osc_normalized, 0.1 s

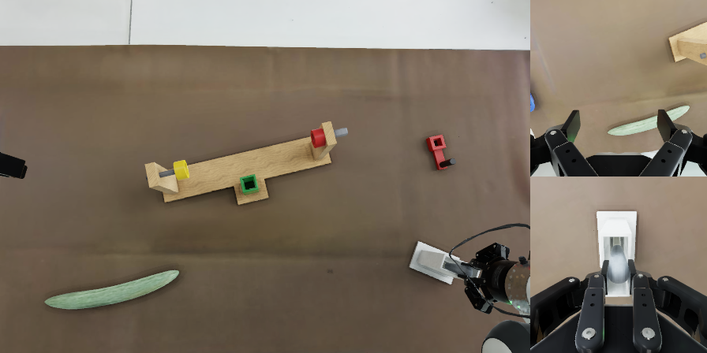R 353 -413 136, 1 1 -100, -92 39 0, 23. L 545 446 339, -4 3 -100, -17 -99 -2, 87. Camera 454 24 877, 14 -1 -99, -1 -100 1

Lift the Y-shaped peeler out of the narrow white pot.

[0.002, 0.000, 0.046, 0.000, 0.014, 0.000, 1.00, 0.000, 0.000, 0.000, 0.000, 0.000, 0.000, -0.99]
